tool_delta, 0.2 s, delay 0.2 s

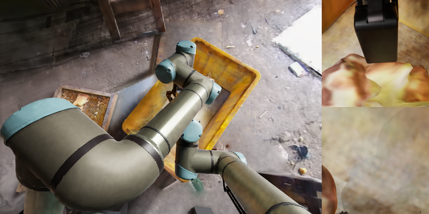R 29 786 99, -11 98 15, -10 14 -98, 60. L 44 754 201, -7 85 -52, -99 -1 11, 31. Camera 967, -6 96 26, 100 6 0

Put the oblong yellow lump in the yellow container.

R507501516499501505501 L489492519498502504499
